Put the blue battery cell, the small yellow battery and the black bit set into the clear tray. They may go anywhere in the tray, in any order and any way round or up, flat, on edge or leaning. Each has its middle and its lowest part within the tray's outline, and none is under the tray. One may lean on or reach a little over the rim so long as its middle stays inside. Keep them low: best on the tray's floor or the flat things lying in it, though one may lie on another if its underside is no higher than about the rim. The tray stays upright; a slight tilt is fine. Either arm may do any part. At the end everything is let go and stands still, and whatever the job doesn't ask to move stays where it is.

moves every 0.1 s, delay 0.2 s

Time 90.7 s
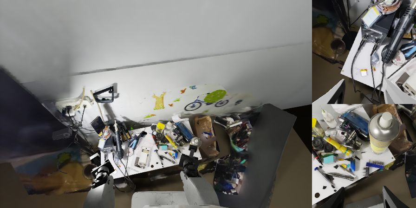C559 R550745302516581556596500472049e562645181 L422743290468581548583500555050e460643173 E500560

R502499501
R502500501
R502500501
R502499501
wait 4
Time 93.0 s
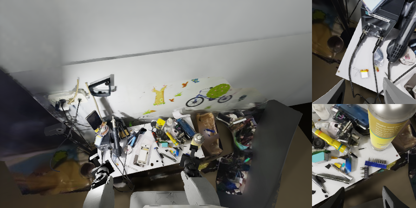C559 R552746303517581556596500472049e564647182 L422745290468581548583500556050e461644173 E500560

R499523500e500523500 L500523500e500523500
R499523500e500523500 L500522501e500523500
R499523500e500523500 L500522501e500523500
R500522500e500523500 L501522501e500523500
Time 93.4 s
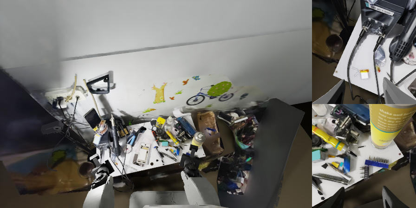C559 R550742306517581556596500472049e562642185 L420741293468581548583500556050e459640176 E500560

R500523500e500522500 L500522501e500522500
R500523500e500522500 L500522501e500522500
R499522500e500523500 L500522501e500523500
R499522500e500523500 L501522501e500523500
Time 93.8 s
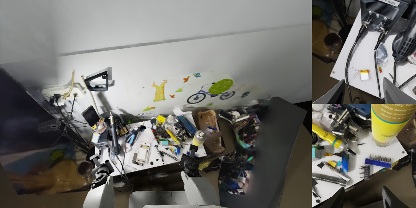C560 R549741301517581556596500471049e561642179 L420740288468581548583500555050e458639171 E500560

R500523500e500523500 L501522501e500523500
R500524499e500522500 L501522501e500523500
R500523499e500522500 L500522501e500523500
R500523500e500522500 L500522500e500523500
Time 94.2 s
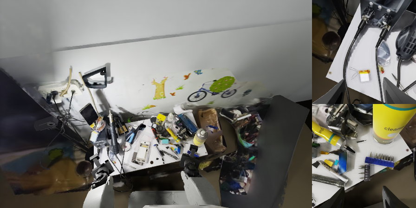C559 R553747302517581557596500472049e566648180 L424746288468581548583500556050e463646171 E500560

R499523500e500523500 L500522501e500523500
R499523500e500523500 L500523500e500523500
R499522500e500522500 L500523500e500523500
R500522500e499522500 L500522500e500522500
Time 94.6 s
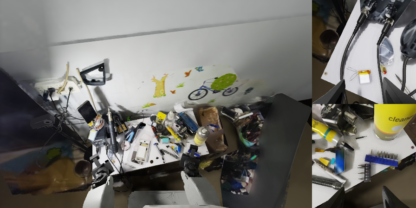C559 R547745304517581556596500472049e560645182 L418744291468581548583500556050e457643174 E500560

R500523499e499522500 L500522501e500522500
R499523499e500523500 L500522501e500523500
R501517500e500517500 L500516501e500517500
R500511500e500511500 L500510501e500511500
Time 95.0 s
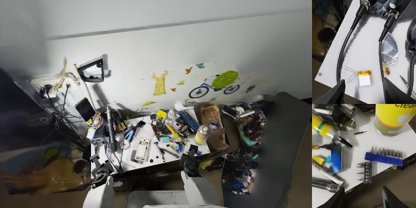C560 R552746300517581556596500471049e563646179 L422745288468581548583500555050e460644171 E500560

R500506500e500506500 L500506501e500506500
R500504500e500505500 L500504501e500505500
R500504500e500506499 L500504501e500506499
R499504500e500507499 L501503501e500506499
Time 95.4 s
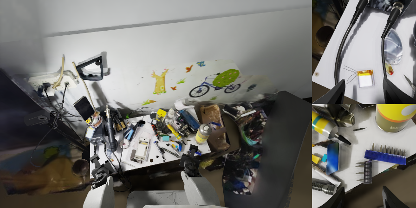C559 R551742299517581556596500471049e563642178 L421741285468582548583501556050e459639169 E500560

R499506499e500507499 L501505501e500507499
R499505499e500505499 L501503502e500505500
R500505498e500505499 L500503501e500505500
R500505499e500506499 L500503501e500506499
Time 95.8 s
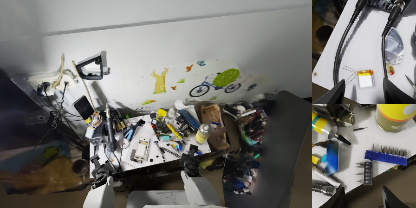C559 R551741300517581557596500471049e563642178 L421741286468582548583500555050e459639169 E500560

R500504500e500507499 L500504501e500507499
R499505499e499507499 L500505501e500507500
R499505499e499505499 L500504502e500505500
R499505498e500505499 L500503501e500505500
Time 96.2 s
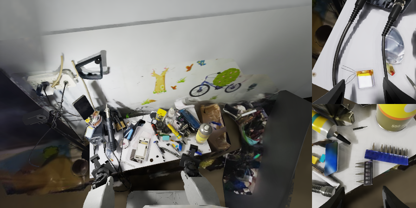C560 R554743299517581557596500472049e566644177 L424743284468582548583500556050e463641168 E500560

R500505499e500506499 L500504501e500506499
R500505499e500507499 L500504501e500507499
R499506499e500507499 L500504501e500507499
R499505499e500505499 L500503501e501505500
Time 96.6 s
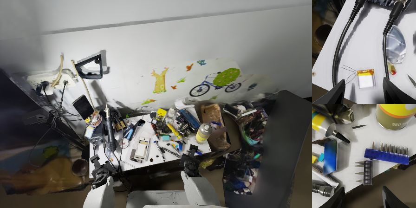C560 R554744298517581556596500472049e566644177 L424743284468582548583501556050e463641168 E500560

R499504499e500505499 L500503501e500505500
R500504500e500506499 L501503502e500506500
R500503500e500506499 L500502501e500506499
R499503499e500504499 L500503501e501505500
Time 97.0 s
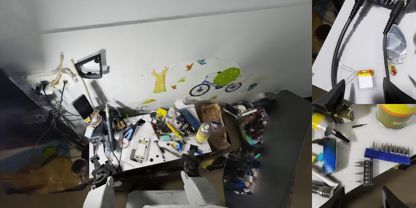C560 R554744298517581556596500472049e566644177 L424743284468582548583500556050e463641168 E500560

R499502498e500502499 Le500503500
R500502498e500501499 Le500502500
R500502498e499501500 Le500501500
R499502499
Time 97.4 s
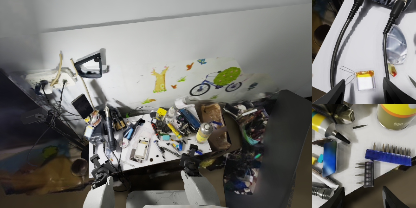C559 R549744306517581557596500471049e561645184 L419744292468582548583500555050e457642175 E500560

R499502499
R500502499
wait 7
R502503502
R503505504500501500500
R503505507
R503506508
R501503510e509504510
R501502510501501501500e510505510 L500504500e492501500
R503503510 L500507501e491502502
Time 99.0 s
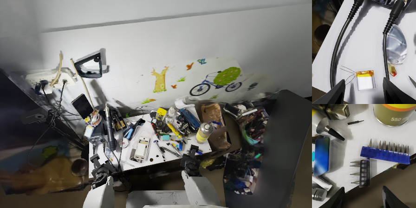C559 R550747305518581556595499470049e561645185 L419744292468582548583500555050e457642175 E500560

R506505509 L499508501
R505506509 L497510499
R504504508 L499508501
R504503508500501500494 L499508502
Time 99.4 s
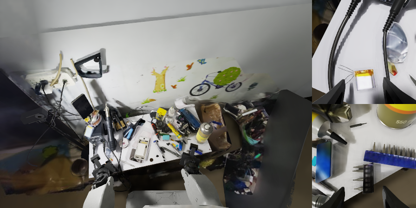C559 R550748308517581556595500470049e562646188 L419746291468582548583500555050e455642175 E500560

R503504509500502500494 L500508502
R503505509e507504511 L501509502
R502505510e508504511 L501509501
R504503510 L501508501
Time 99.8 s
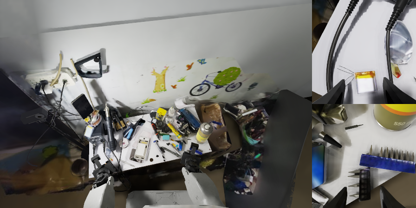C559 R552750309518582555595500469043e563647190 L419748292468582548583501556050e455643177 E500560

R504504507 L500508501
R502506505 L500509501
R501506503 L500508501
R500505504 L500507500
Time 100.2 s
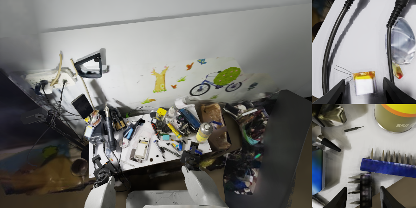C559 R552751311518582555595500468043e564647193 L419750292468582548583500556050e455644178 E500560

R499504504 L500506500
R499504505 L500507500
R500500500 L500500500
L500500500
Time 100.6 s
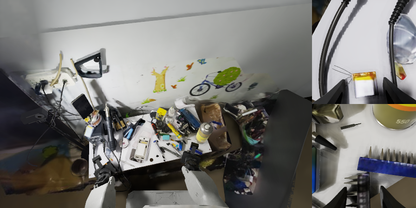C559 R552753310519582555595499468043e564647194 L419752292468582548583500556050e455644179 E500560

hold
R500501502 L500502500
R500501502500500500463 L500502500500500500469
R500501501500500500463 L500502499500500500469
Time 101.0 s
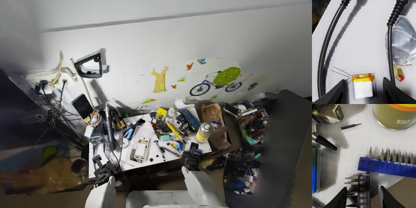C559 R552753310519581555595499468043e564647194 L419752292468582548583500556050e455644180 E500560

R500501501500500500477 L500502499500500500482
R500501500500500500491 L500502499
R500501500500500500491 L500502500
R500502500500500500491
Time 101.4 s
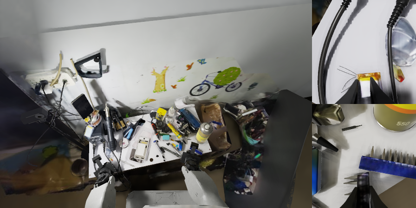C559 R552753311519581555595500468016e564647194 L419752293468581548583500556017e455644180 E500560

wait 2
R497493499 L501494499
R495485499 L501486499
R491474501500492500490 L502474499
R488469500500484500490 L502467500
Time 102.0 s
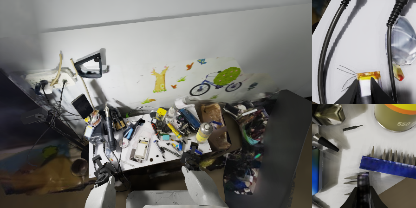C559 R552751311518581555595500469016e565647193 L419751292468582548583500555017e455644179 E500560

R491472500500480499490 L502470500
R496479500500481498490 L504477500
R500489502501489498490 L503488499
R503497501501496499490 L501496499
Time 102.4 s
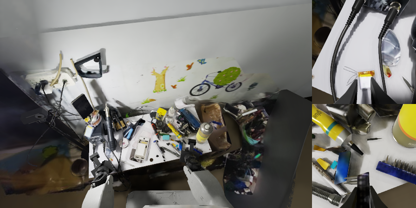C559 R546741312508581558599501485016e572646189 L420740293468581549584500555017e455642174 E500560

hold
R497501500
R498502499
R498501499
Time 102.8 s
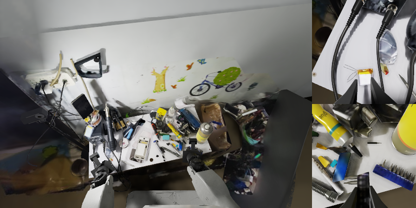C559 R548738312504581558600499495016e578646189 L421738292468582548584500555017e456641172 E500560

hold
hold
R499502499
R499502500
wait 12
L500502499
hold
hold
hold
hold
R485501503500495500490 L500502500499504500505
R471501506500490500490 L499502501499509500505
R462502509500488500490 L498502501499512501500
R481499512501493499490 L494501499499508502500
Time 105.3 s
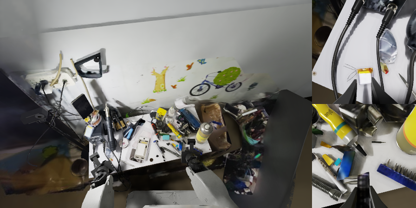C559 R543739311501581558600499500016e578646189 L422738292470582549585500553020e455641172 E500560

R481498513500493500490 L495501499499508501505
R475500511500490500490 L500502500499510500505
R465501512500488500490 L501503499498512500500
R479500510500492499490 L495502499499508502500
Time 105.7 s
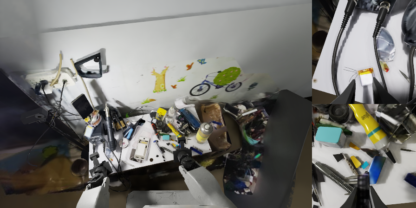C559 R531738314493581558599500513016e577647194 L421738292476582551591500542024e448640171 E500560

R482500511501493499490 L494501500499508502505
R475501511501491499490 L499502500499510501505
R465501512500488500490 L501503500499512500500
R477499510500492500490 L495502499499508501500
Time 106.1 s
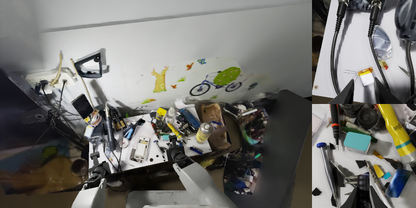C559 R521739317485581556597499526016e577648200 L421738293482583553595501531027e440639170 E500560

R479498513501493500490 L493502499499508502505
R473500511500490500490 L497502499499510501505
R466501512500488500490 L500504499498512500500
R478498512501493499490e490502517 L495503499499508501500
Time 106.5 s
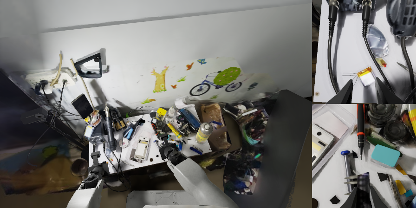C559 R509739319477581554592500539016e575649207 L421738293489583554598501519031e433637170 E500560

R478498513501493499490 L494502500499508502505
R470500510500490500490 L498502500499510501505
R465502510500488500490 L500503500499512500500
R478497513501493500490 L495502500499508501500
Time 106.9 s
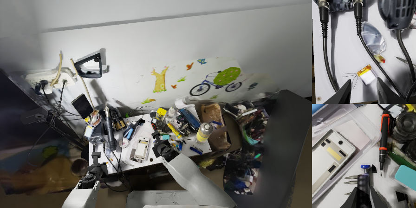C559 R499738322472581552587499549016e572649214 L420738292494584554600502508034e427635171 E500560

R478498515501492500490 L493501501499508502505
R471503511500489500490 L497501501499511501505
R470504512500488499490 L500503500499513501500
R474506515501493500490 L494502501499514502505
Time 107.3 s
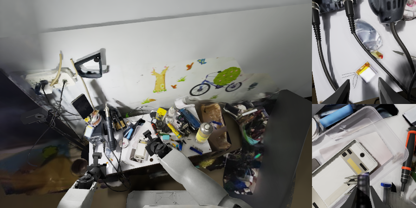C559 R486740324463581545578500563016e568649223 L421739291502585552600501493038e419633172 E500560

R480511514502497500490 L493502503499516501505
R487521508 L495502503499518501507
R492526502 L493502503499518502505
R497517500499500500523 L493504503499518502500
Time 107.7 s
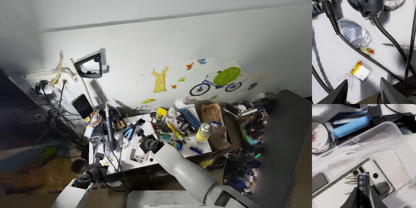C559 R477743328459581543572499570016e562647232 L423740291514586549596500473044e410630176 E500560

R499506501499500500523 L493507504498518502500
R502485500500500500518 L494509505498517502500
R506471498 L494509506499517501500
R504475498 L495506506500511501500
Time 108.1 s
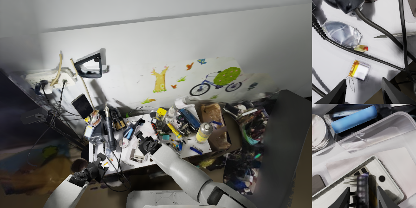C559 R475748327459581541571500570036e558647234 L422743290524587542586500450047e400627183 E500560

R521489491500503499500 L494506505500510501500
R534492486499505498500 L496508504500512501500
R533492485499504499500 L498510500498511501500
R535496485499504499507 L496504504500505501500
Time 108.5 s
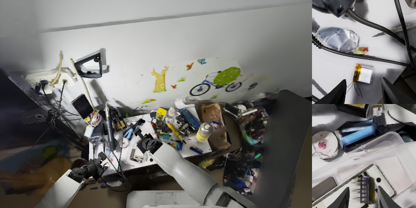C559 R474737327458580543571500571037e563648231 L421744292530588538578501438047e396626189 E500560

R536496486499505499507 L496500506
R539495484499506500500 L497501501
R542498482499506499500 L498501500
R542500482499506499500 L498502499
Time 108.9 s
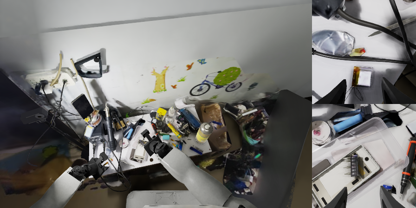C559 R487732322461580545575500566043e574649221 L422746292533588534572500430047e395626193 E500560

R540499482499506499500 L498502499
R539497483499506499508 L498501500
R540496483499506499508
R537497483499505499500
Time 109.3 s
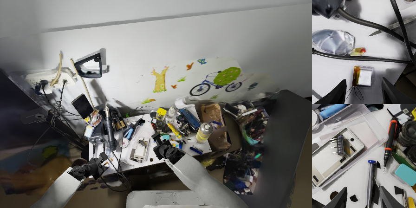C559 R501730317464580548580500559044e583648211 L422746292533588534572500430047e395626193 E500560

R527500487499503499500
R521501489499503499500
R520499493500503499500
R520498493500503500500
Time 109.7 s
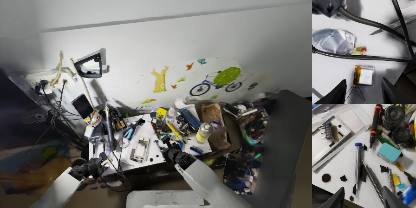C559 R513728312468581549584500555050e591646203 L421746292533588534572500430047e395626193 E500560

R517500492
R516502493499502499500
R514502495
R511501497500502499500
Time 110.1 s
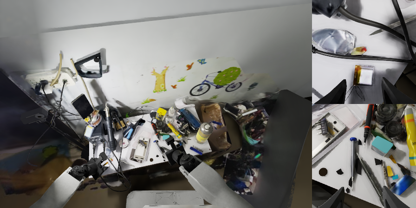C559 R518726310469581550585501553050e594645199 L421746292533588534572500430047e395626193 E500560

R511501496
R512501496500502500500
R511501496
R509502497
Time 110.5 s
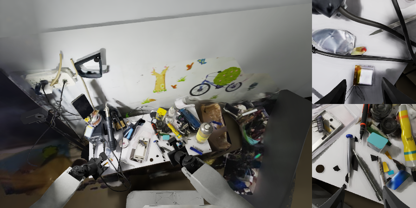C559 R521726309470581551586500551050e595644198 L421746292533588534572500430047e395626193 E500560

R505502498
R504502499
R503502500
R503502500
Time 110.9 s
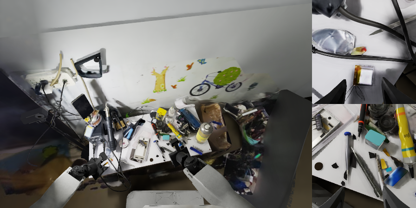C559 R523726308470581551586500551050e596644196 L421746292533588534572500430047e395626193 E500560

R503502500
R503502500
R501502499
hold
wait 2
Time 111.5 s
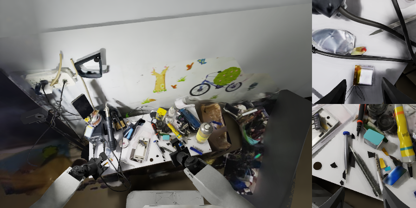C559 R523726308470581551586500550050e597644196 L421746292533588534572500430047e395626193 E500560

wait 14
L501504501
L501507501
L501510501
L503507502
L504506503
L503507502
L502509502
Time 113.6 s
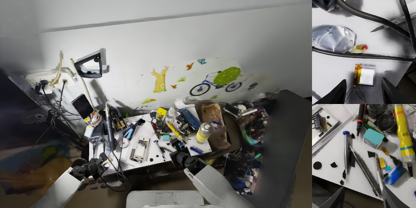C559 R523726308470581551586500550050e597644196 L421749292533588534571500430047e396627194 E500560

L503507502
L503507502
L502507501
L501507500
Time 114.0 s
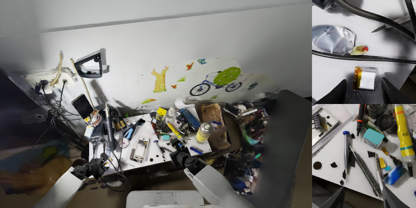C559 R523726308470581551586500550050e597644196 L421751293532588534572500430047e397628195 E500560

L502506500
L502507500
L502507501
L502506501
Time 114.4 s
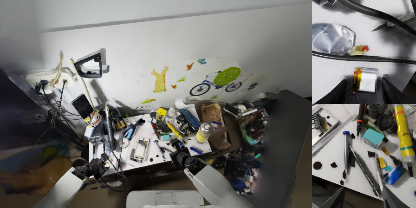C559 R523726308470581551586500550050e597644196 L421753293533588534571500430047e398629196 E500560

L500500500
hold
hold
hold
